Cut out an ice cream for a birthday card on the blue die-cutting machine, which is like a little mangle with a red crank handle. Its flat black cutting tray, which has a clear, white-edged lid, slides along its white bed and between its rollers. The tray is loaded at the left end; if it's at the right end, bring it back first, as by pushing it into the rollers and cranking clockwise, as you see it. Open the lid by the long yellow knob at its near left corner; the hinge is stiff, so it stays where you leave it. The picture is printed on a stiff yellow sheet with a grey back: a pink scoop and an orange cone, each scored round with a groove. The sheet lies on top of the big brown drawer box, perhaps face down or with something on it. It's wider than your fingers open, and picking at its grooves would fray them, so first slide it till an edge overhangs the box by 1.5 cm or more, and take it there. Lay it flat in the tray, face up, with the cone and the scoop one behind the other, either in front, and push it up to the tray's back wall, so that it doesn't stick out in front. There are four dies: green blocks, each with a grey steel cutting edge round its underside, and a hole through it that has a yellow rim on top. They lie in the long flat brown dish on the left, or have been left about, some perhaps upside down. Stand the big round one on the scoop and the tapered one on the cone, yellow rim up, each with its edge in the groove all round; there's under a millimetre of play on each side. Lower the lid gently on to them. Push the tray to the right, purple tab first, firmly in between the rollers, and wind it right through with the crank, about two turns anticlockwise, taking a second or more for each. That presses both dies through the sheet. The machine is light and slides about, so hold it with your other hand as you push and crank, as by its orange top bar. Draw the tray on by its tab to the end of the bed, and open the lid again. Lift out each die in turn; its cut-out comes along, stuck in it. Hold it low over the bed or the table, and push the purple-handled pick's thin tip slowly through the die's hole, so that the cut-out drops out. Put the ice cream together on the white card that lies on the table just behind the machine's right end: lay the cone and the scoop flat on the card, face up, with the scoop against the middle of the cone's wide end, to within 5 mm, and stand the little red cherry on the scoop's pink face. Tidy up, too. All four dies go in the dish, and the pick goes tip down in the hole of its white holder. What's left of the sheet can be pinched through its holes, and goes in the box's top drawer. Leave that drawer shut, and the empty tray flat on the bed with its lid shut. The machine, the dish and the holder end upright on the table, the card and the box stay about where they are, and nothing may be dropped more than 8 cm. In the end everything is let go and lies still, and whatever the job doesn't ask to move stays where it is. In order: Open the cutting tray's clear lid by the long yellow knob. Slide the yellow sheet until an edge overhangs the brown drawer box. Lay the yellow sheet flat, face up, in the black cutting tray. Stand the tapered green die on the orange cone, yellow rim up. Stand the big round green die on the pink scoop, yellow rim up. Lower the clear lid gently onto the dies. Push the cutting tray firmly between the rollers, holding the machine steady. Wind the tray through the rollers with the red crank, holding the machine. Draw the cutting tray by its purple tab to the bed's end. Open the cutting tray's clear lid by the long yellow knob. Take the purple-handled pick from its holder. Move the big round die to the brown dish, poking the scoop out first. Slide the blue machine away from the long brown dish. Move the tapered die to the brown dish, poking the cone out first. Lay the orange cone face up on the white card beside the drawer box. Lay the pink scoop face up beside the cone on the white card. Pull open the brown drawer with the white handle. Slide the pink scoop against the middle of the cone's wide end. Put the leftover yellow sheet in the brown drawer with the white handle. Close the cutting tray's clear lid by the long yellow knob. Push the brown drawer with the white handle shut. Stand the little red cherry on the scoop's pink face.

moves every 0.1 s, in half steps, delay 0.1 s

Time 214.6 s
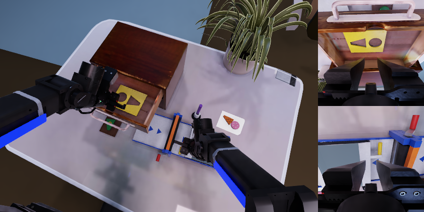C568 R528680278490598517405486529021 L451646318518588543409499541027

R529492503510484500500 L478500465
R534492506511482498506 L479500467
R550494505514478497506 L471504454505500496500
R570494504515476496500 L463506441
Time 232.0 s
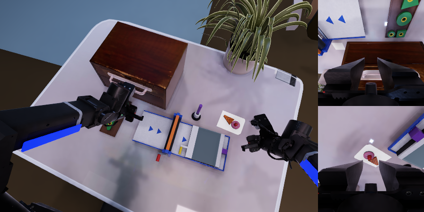C568 R588677290491590542402500478032 L465663318520587545408500540027

hold
hold
hold
hold
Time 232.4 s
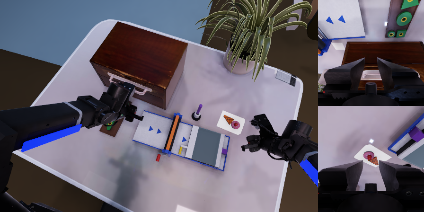C568 R588677290491590542402500478032 L465663318520587545408500540027

done
